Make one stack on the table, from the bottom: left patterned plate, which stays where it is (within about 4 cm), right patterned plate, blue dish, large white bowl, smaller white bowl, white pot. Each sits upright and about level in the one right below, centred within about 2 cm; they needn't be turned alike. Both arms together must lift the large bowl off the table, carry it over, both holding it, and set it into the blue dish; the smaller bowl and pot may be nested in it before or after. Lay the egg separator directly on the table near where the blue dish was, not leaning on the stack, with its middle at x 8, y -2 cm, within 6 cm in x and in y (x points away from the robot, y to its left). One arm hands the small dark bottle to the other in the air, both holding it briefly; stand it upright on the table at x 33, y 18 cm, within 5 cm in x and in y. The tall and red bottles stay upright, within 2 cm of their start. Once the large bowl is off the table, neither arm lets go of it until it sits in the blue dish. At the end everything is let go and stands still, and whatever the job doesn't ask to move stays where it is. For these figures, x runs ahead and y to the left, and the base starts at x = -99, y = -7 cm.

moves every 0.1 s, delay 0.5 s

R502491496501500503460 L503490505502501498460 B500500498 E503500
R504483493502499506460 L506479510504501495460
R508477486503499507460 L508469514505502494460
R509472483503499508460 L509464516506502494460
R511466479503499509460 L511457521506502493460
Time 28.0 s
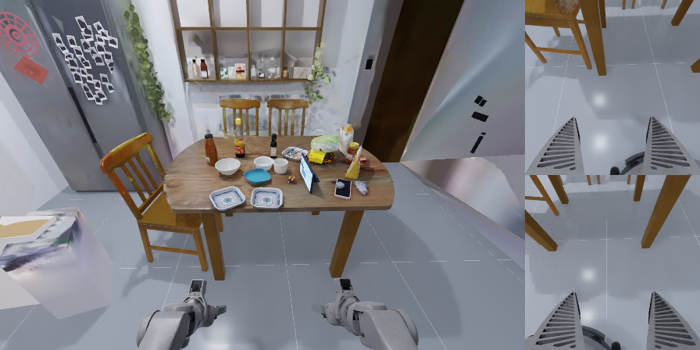C533 R566716348498586551600502500119e559612228 L453717345499588548600501500118e443612228 E500533

R512462478503498509479 L513452523506502493482
R511461477503498508494 L514447526506502493500
R511461477503498508500 L514447526506502493500
R510460477503498509500 L514447527507502493500
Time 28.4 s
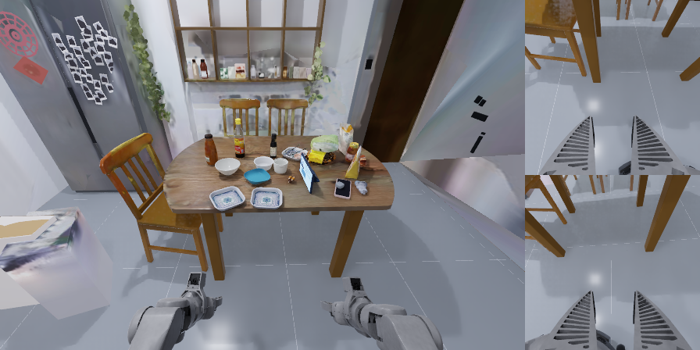C533 R569706345489583555599512502042e563611222 L457706351507584554600494497044e442612227 E500533

R511460477502499509500 L514446527507502493500
R510461477502499509500 L515446527507503493500
R509460478503498509500 L516445528507503493500
R509461478503498509500 L515446527507502493500
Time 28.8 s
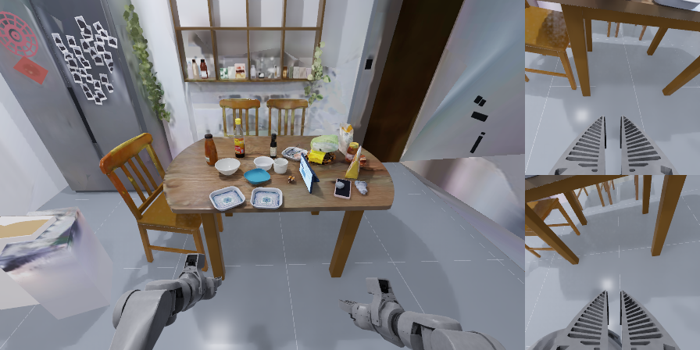C533 R574689338478577559597524505020e570609213 L462686360517578560598484494025e441611229 E500533

R509461478503498509500 L515445527507502493500
R508464480503498509500 L515449525506502492500
R508467482503498508500e518488484 L513453524506502492500
R506475485502499507500e517489486 L510464519506502494500
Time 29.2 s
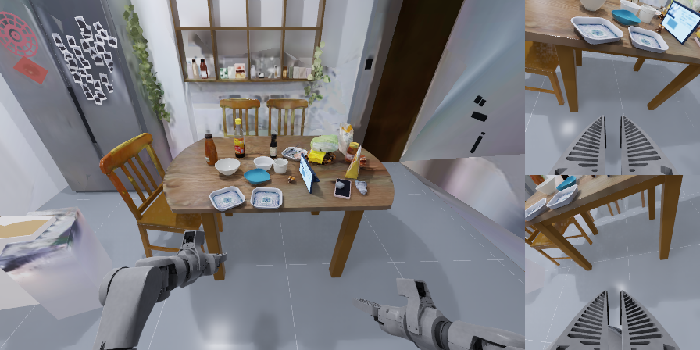C533 R579672331467571562593536508020e577606206 L468666370526570567596475488025e440612234 E500533

R505483488502499506500 L508472514505502495500e494498507
R502492494501499504500 L504484507503501497500e494498503
R501498498 L497495504
L499499502
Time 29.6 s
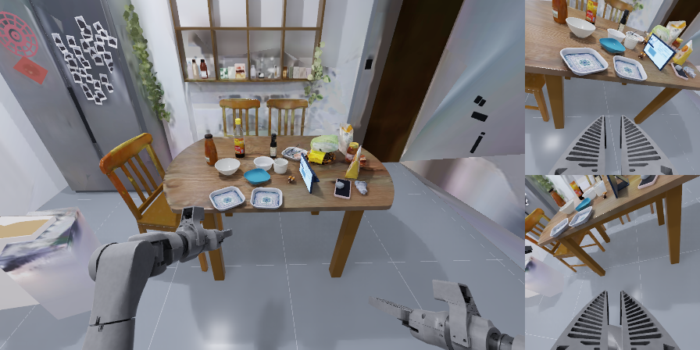C533 R583656324457563565587548512020e582603200 L473647380535561571593466484025e441612241 E500533

hold
hold
hold
hold
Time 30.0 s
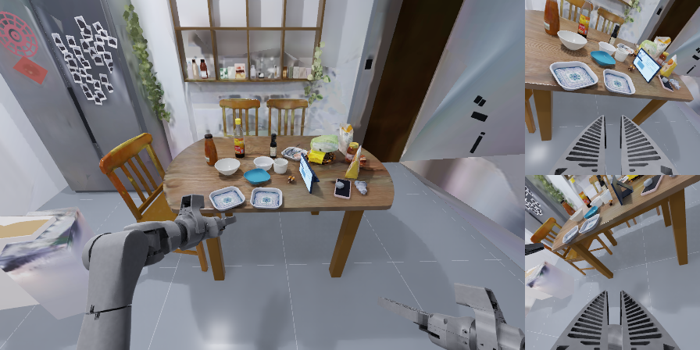C533 R584652321453559565584552513020e586600198 L475640383539556573591463480025e440611244 E500533

B505501500
B510502501
B515503502
B519504502
B520505502
B521505502
B521505502
B521505502
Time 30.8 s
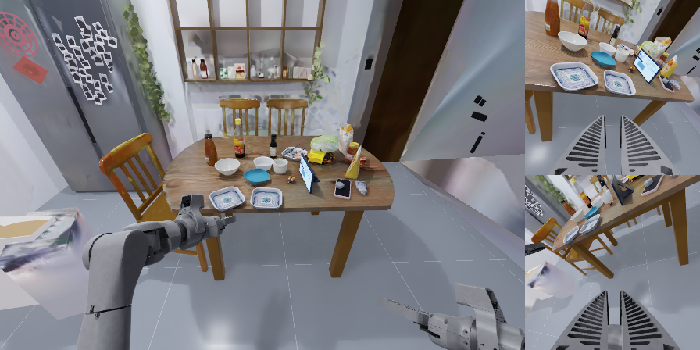C533 R584652322453559565584552514020e586600199 L475640384538556573591463480025e440611245 E500533

B522505502
B522506503
B522506503
B522506503
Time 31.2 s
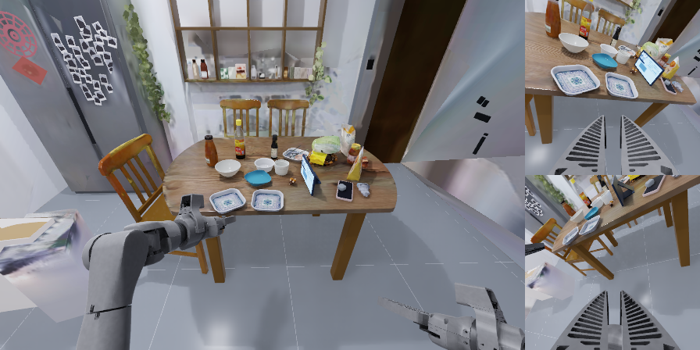C533 R580647324454559566584552513020e580595200 L471635387539556573591463480025e434606248 E500533

B521506503
B521505502
B521505502
B521505502
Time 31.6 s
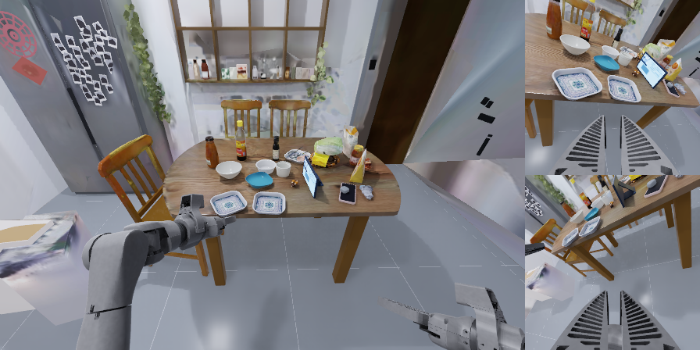C532 R578644321453559566584552513020e579592197 L469632384539556573591463480025e433603245 E500533

B522506503
B522506503
B522506503
B522506503
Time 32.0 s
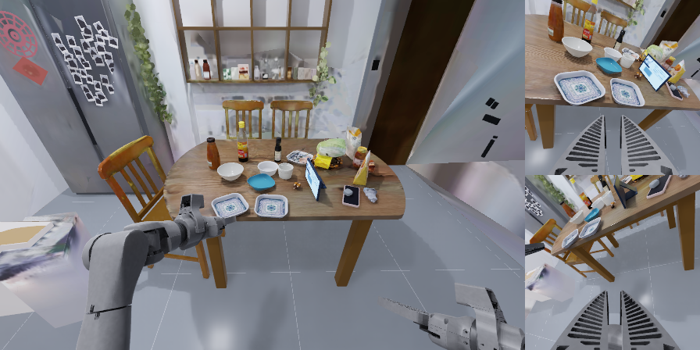C534 R582651322454559566584552512020e581599199 L474639386540556573591463479025e436610248 E500533

B522505502
B522505502
B521505502
B521505503
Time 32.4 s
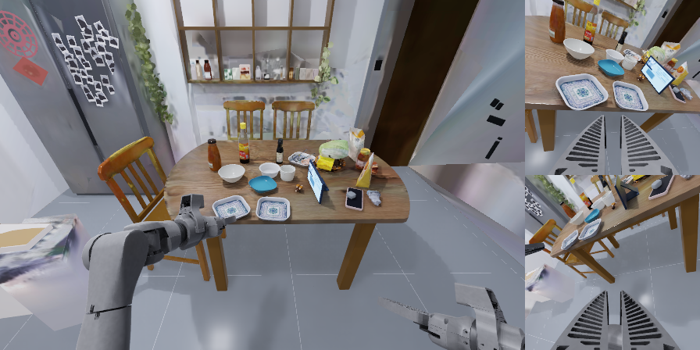C533 R581647325454559566584552513020e581596201 L472635388539556573591463479025e435607250 E500533

B521506503
B521506503
B522506503
B522506502
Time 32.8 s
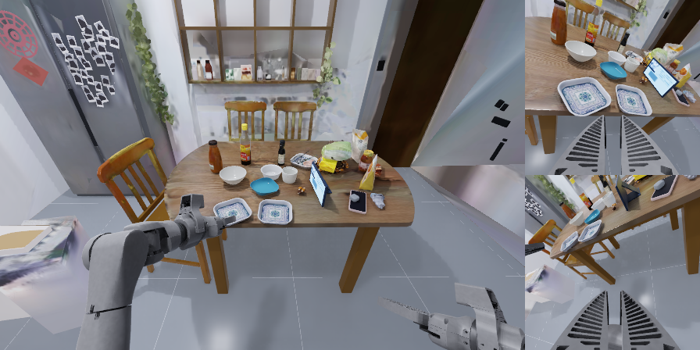C533 R581650323454559566584552512020e581599200 L473638387539556573591463479025e436609248 E500533

B522505502
B522505502
B522505503
B522506503
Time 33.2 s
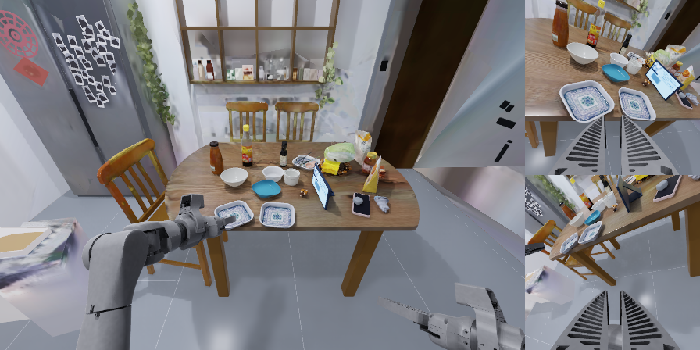C533 R580649323454559566584552513020e580598200 L471637387539556573591463479025e434609248 E500533

B522506503
B521506503
B521506502
B521505502
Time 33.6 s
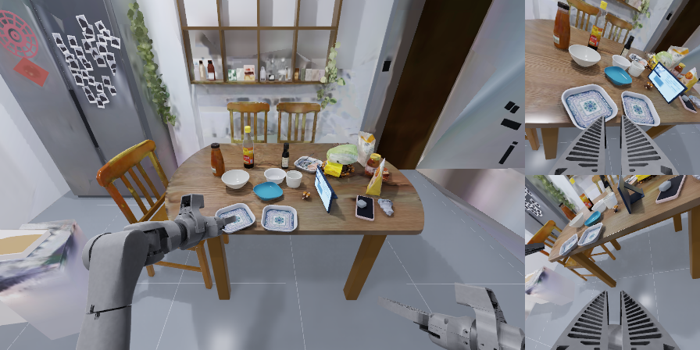C534 R581650324453559566584552513020e582599201 L472638387539556573591463480025e435610248 E500533

B521505502
B522505503
B522505503
B522506503
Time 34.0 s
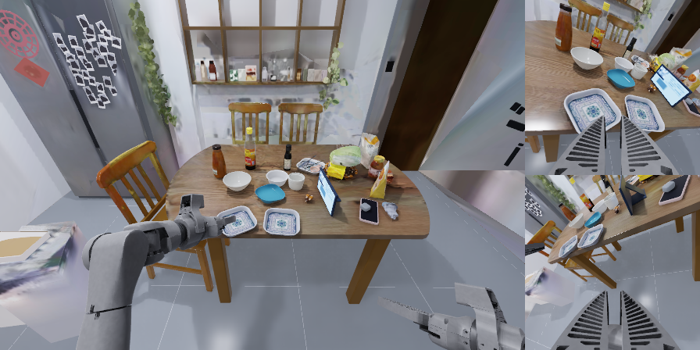C533 R583646325453559565584552514020e585595202 L474634387538556574591463481025e439606248 E500533

B522506502
B522506502
B522506502
B522505503
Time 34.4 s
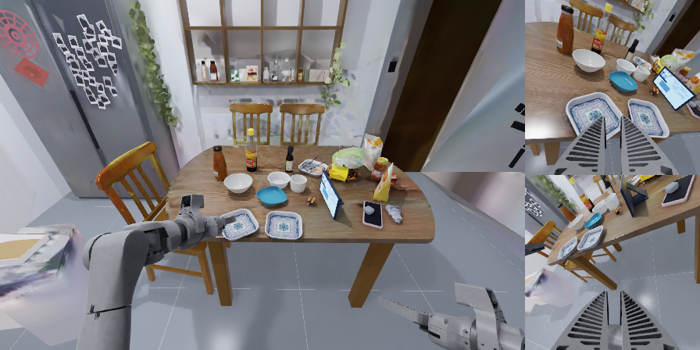C533 R577648323454559566584552512020e577596200 L469636387539556573591463479025e432607248 E500533

B521505503
B521505503
B521505503
B521506502
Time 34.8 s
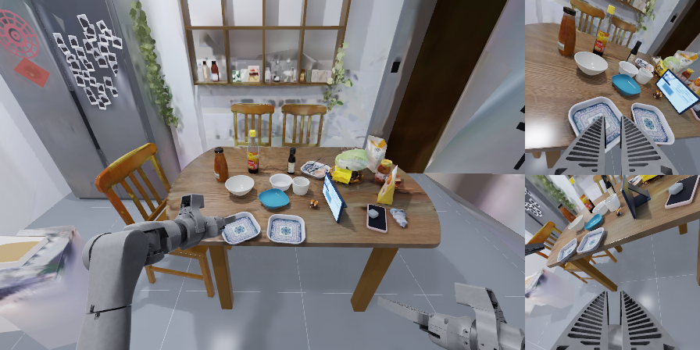C533 R579650324454559566584552512020e578598201 L471638388540556573591463479025e433609250 E500533

B522506502
B522506502
B522505503
B522505503
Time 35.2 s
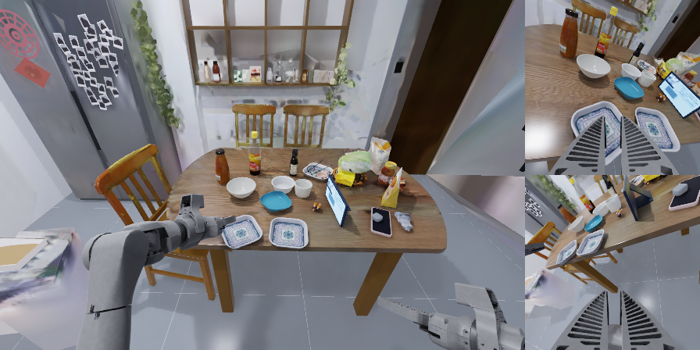C533 R577649322455559567585552511020e576598199 L470637387541556572590463478025e431609250 E500533

B522505503
B522505502
B521506502
B521506502
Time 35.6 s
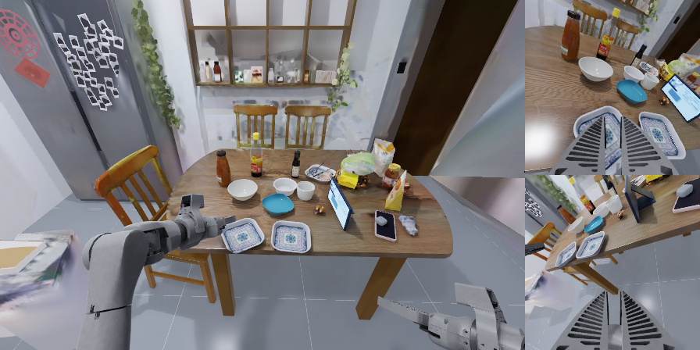C533 R585651325454559566584552512020e585600202 L477639389539556573591463479025e439611250 E500533

B521506503
B522506503
B522505503
B522505503
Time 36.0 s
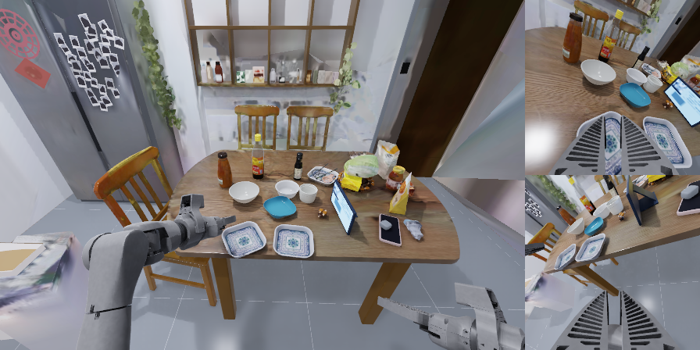C533 R585649325454559566584552512020e585598202 L477637389540556573591463479025e439609250 E500533

B522505503
B522505502
B522506502
B522506502
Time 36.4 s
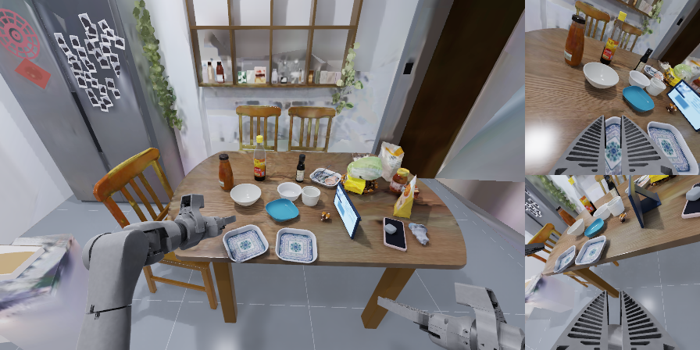C533 R580646324454559566584552513020e581595201 L472634388539556573591463479025e435605249 E500533

B521506503
B521505503
B521505503
B521505502
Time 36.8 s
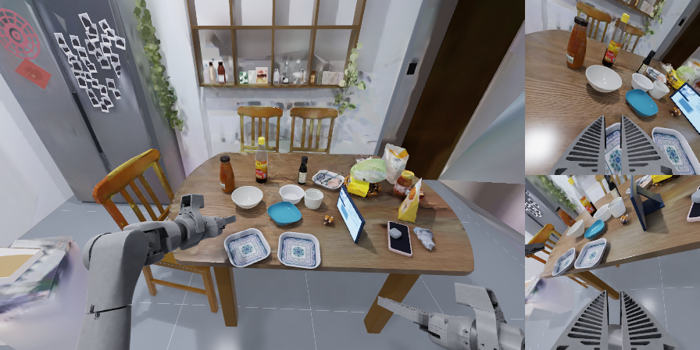C533 R581649323454559566584552513020e582597200 L473637387539556573591463479025e436608248 E500533

B522505502
B522506502
B522506503
B522506503
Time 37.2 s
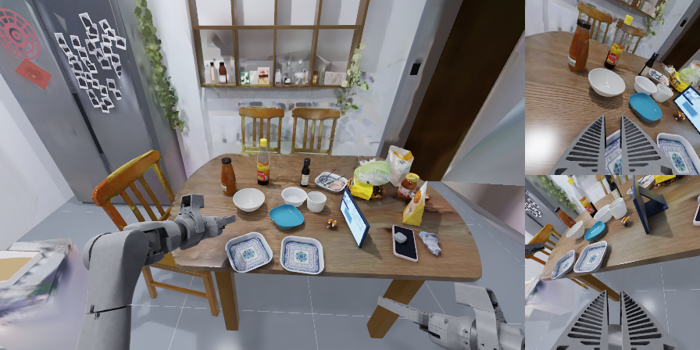C533 R582648326453559566584552513020e583596202 L473636388539556573591463480025e437607249 E500533

B522505503
B522505502
B522505502
B521505502
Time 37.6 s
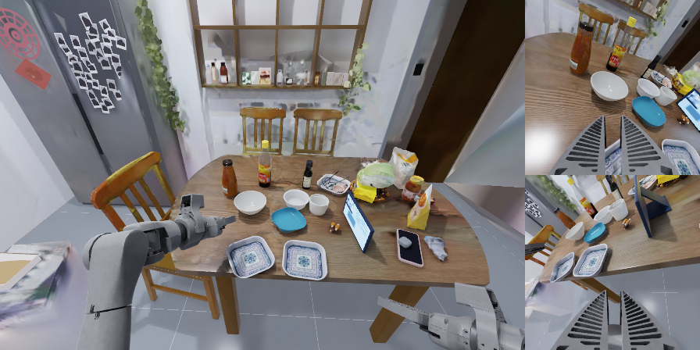C533 R579648325453559565584552514020e580597202 L470636388538556573591463480025e434608249 E500533

B521506503
B521506503
B521506503
B522505502
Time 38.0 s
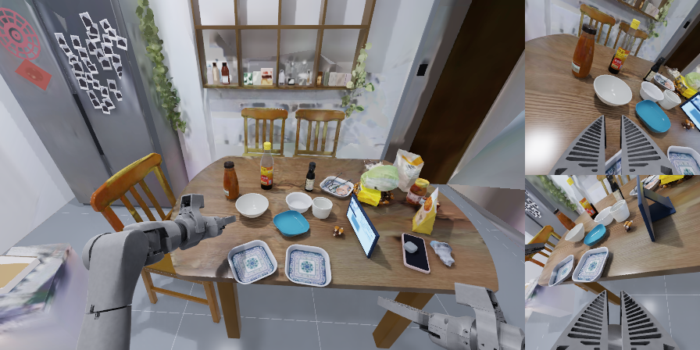C533 R580648325453559566584552513020e581597201 L472636388539556573591463480025e435608249 E500533

B522505502
B522505502
B522505503
B522506503
